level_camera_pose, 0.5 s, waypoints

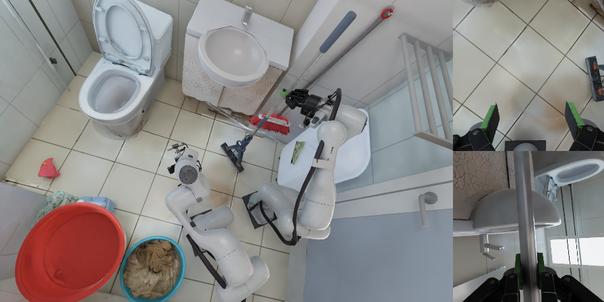R 437 700 588, -67 43 61, -69 -6 -72, 21. L 21 1063 343, -6 90 43, 88 -15 45, 88. Camera 1599, 22 90 37, 97 -24 0
R609675397433543561431494428021 L505766336494590543588485545088

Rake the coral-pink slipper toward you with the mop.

R591666380415536537459497409000 L506761334508592538576470558088
